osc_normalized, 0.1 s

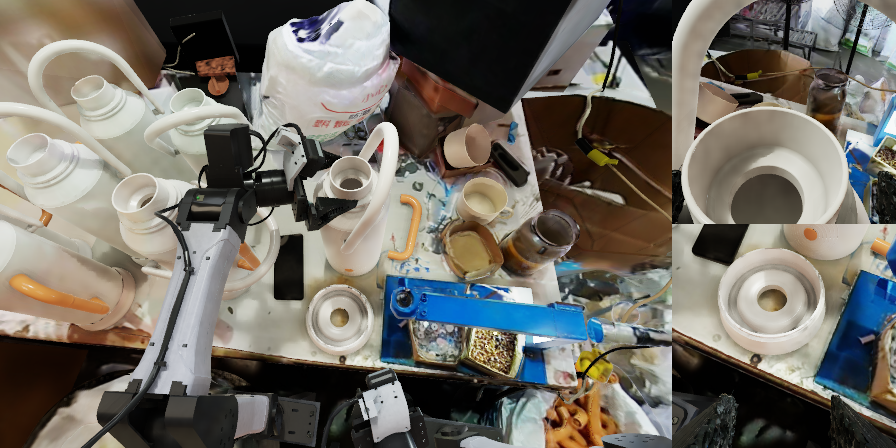R 82 -21 193, 65 29 -71, 40 -92 0, 47. L 393 60 340, 34 -91 -24, -93 -36 5, 93. Camera 102 11 781, 43 10 -90, 12 -99 -6

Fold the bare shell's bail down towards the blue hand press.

[0.000, 0.000, 0.000, 0.000, 0.000, 0.000, -0.02, 0.008, -0.016, -0.006, 0.004, 0.006, 0.001, -1.00]
